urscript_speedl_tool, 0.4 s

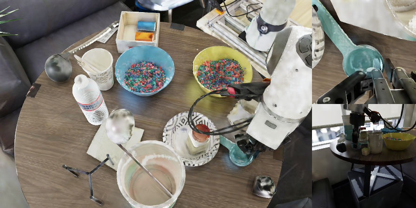R 251 646 194, -1 98 -19, 100 3 9, 15. Camera 679, 0 89 47, 100 0 0

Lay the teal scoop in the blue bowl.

speedl(in_tool([-0.008, 0.013, -0.007, -0.02, -0.03, 0.00]), a=5)
rq_move(255)
